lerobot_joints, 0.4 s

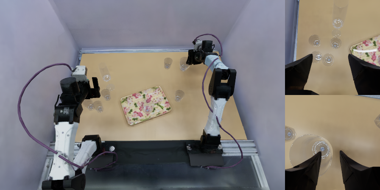R joints -5 133 107 -20 -19 -9, 590 -307 73, 68 26 -69, 24 -96 -13, 41. L joints 2 43 56 -41 3 2, 256 308 278, 88 -2 -48, -2 -100 0, 82. Camera -160 35 948, 48 1 -88, -1 -100 -1
{"right_j1.pos": -5.3, "right_j2.pos": 132.8, "right_j3.pos": 107.4, "right_j4.pos": -19.9, "right_j5.pos": -18.6, "right_j6.pos": -8.8, "right_grip.pos": 49, "left_j1.pos": 1.6, "left_j2.pos": 43.2, "left_j3.pos": 56.5, "left_j4.pos": -40.8, "left_j5.pos": 2.7, "left_j6.pos": 2.1, "left_grip.pos": 98}

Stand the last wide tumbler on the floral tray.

{"right_j1.pos": -5.1, "right_j2.pos": 133.6, "right_j3.pos": 109.2, "right_j4.pos": -20.9, "right_j5.pos": -18.8, "right_j6.pos": -8.3, "right_grip.pos": 0, "left_j1.pos": 1.6, "left_j2.pos": 43.2, "left_j3.pos": 56.5, "left_j4.pos": -40.8, "left_j5.pos": 2.7, "left_j6.pos": 2.1, "left_grip.pos": 98}
